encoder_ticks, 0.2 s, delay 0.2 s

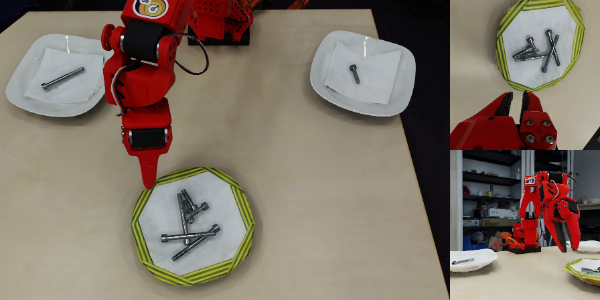R joints 16 20 -8 56 29, 288 -78 68, 37 -11 -92, 92 20 35, 12. Camera 460 10 457, -47 0 -88, 0 100 0
2236,2275,1958,2680,2377,12

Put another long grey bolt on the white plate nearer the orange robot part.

2177,2387,1838,2663,2243,11
